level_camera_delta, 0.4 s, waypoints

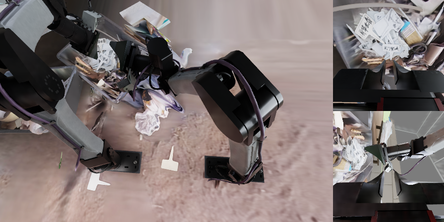R -200 388 349, -97 -2 23, -2 -98 -18, 32. L -341 482 408, 13 94 33, 83 7 -55, 23. Camera 573, -5 95 29, 100 5 0

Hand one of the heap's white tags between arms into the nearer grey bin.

R500500500500500500499 L501550495488503498499
